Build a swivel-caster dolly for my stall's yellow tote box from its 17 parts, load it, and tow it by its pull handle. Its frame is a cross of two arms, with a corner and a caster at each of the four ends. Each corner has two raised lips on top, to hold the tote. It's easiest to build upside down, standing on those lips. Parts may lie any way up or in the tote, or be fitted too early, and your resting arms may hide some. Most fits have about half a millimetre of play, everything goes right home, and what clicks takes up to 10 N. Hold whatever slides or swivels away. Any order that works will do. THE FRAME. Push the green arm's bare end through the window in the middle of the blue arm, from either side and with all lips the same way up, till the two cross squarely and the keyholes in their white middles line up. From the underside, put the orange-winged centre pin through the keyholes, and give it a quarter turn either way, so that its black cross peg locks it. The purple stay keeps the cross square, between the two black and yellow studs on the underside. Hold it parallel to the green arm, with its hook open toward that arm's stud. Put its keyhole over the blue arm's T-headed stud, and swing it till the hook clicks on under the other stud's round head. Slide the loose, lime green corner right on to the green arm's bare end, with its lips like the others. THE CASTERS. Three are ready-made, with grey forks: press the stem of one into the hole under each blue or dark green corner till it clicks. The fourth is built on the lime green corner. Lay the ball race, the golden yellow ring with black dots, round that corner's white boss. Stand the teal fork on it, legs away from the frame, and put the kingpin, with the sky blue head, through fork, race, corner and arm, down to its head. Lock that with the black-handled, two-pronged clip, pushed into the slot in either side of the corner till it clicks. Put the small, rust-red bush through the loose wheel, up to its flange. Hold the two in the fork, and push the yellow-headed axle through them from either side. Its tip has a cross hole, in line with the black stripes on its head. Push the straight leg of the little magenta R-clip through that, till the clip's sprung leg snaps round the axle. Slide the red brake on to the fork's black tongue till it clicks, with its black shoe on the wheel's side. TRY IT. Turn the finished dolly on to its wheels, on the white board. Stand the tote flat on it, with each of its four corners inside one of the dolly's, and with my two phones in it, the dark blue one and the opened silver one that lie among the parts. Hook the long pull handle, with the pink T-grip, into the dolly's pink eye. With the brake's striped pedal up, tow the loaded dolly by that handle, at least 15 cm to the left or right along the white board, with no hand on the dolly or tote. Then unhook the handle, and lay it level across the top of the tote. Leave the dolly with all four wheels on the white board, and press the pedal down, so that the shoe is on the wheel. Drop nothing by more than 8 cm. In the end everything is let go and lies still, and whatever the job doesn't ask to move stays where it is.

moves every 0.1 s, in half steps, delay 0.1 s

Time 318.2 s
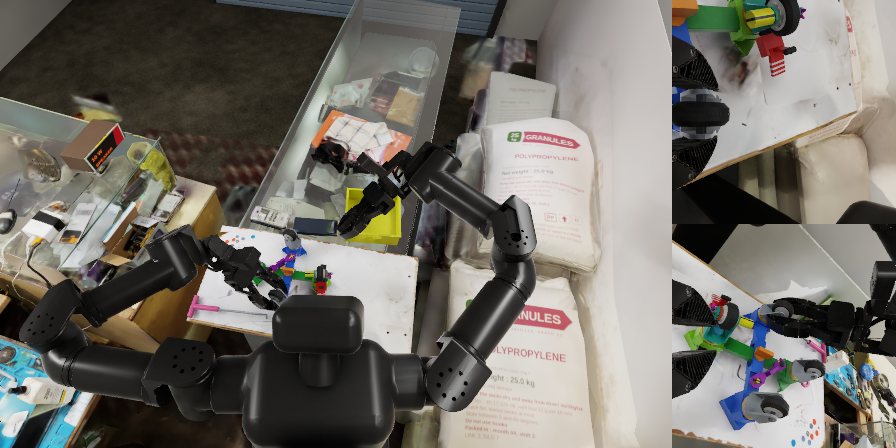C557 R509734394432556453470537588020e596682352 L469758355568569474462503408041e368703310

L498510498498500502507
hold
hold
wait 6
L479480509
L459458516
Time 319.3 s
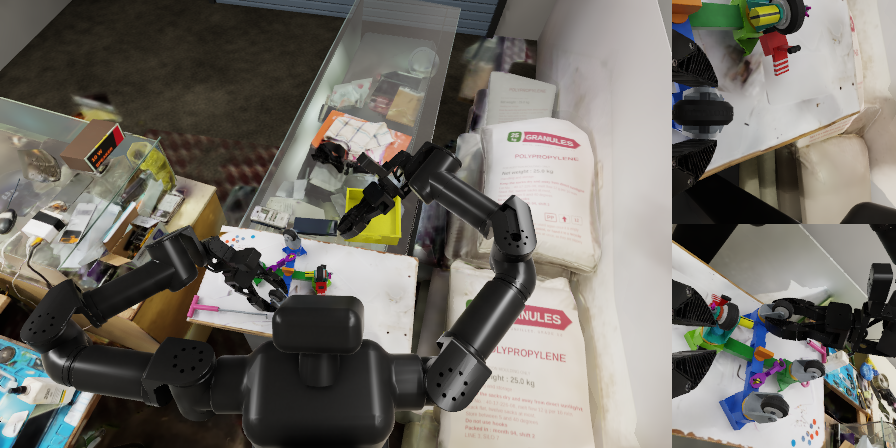C557 R509734394432556453470537588020e596682352 L467758354567569472461501408048e368702310

L456444525506500500500
L462442526510504501500
L483446519518512505500
L501452516526520508500
L512456509528524508500
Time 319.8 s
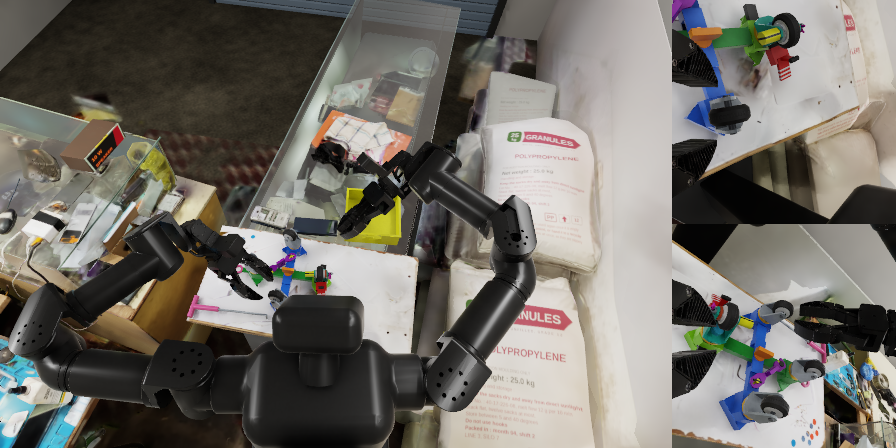C557 R509734394432556453470537588020e596682352 L460746359562575475454509412048e367699309

L513460509527524510500
L514464507527526510500
L514466507525528510500
L512474509523528511496
L513478509523528509500
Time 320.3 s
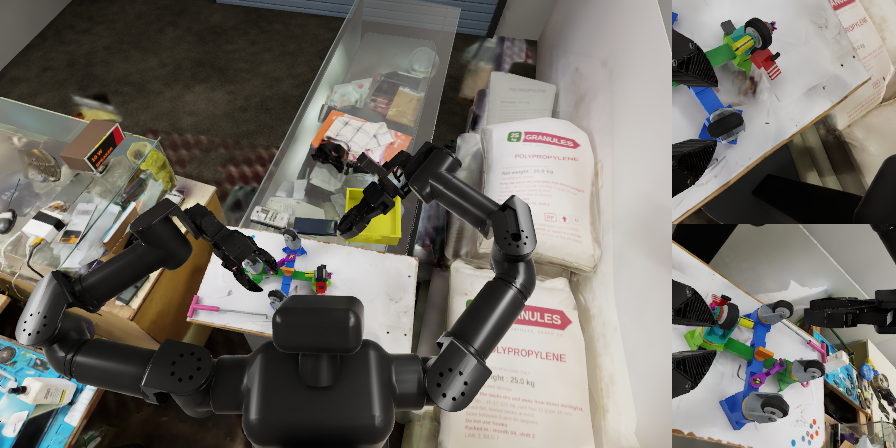C557 R509734394432556453470537588020e596682352 L462739361550584480435520427047e369698315

L513484509523528509495
L512490509521528511500
L512496509519528511500
L512502509519528511500
L512510509517528513500
